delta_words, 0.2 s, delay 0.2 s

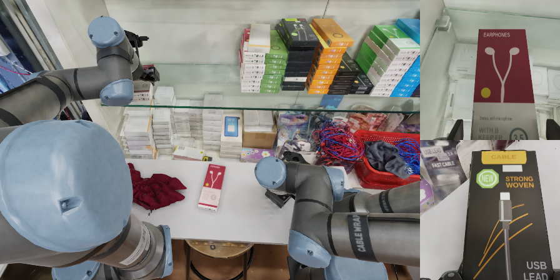R 258 720 403, 40 85 34, 65 0 -76, 70. L -258 480 695, -5 84 55, 100 0 9, 88. Camera 773, -1 75 66, 100 2 0

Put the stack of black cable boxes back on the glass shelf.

R left 18 up 35 away 3 ccw 5 close 39 L right 2 up 20 near 30 tipaway 0
